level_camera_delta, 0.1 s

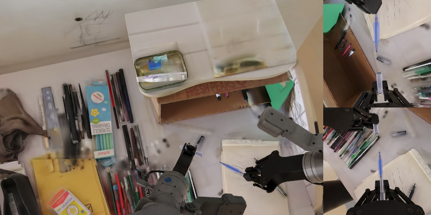R 182 828 151, -64 77 3, 43 33 84, 7. L 61 832 199, 27 74 62, -29 68 -68, 10. Camera 905, 0 94 34, 100 0 0

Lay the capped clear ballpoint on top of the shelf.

R500500500500500500493 L520501503506507500490
